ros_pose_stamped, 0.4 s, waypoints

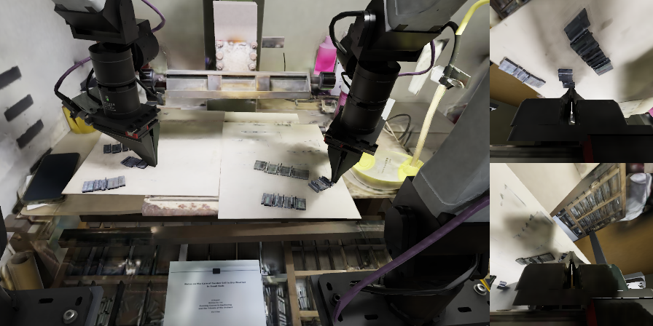R 229 -225 17, 14 -5 -99, -61 -79 -5, 0. L 286 111 15, 2 2 -100, 90 -44 1, 0. Camera -162 -10 347, 79 -10 -61, -9 -100 4
right_pose: {position: {x: 0.2294, y: -0.2247, z: 0.0174}, orientation: {x: -0.944, y: 0.322, z: -0.073, w: 0.001}}
right_gripper: {position: 0.0000}
left_pose: {position: {x: 0.2859, y: 0.1106, z: 0.0151}, orientation: {x: -0.848, y: -0.530, z: -0.012, w: 0.002}}
left_gripper: {position: 0.0000}

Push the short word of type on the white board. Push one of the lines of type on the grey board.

right_pose: {position: {x: 0.2132, y: -0.2023, z: 0.0167}, orientation: {x: -0.940, y: 0.337, z: -0.044, w: -0.012}}
left_pose: {position: {x: 0.2981, y: 0.1322, z: 0.0161}, orientation: {x: -0.848, y: -0.530, z: -0.023, w: -0.006}}
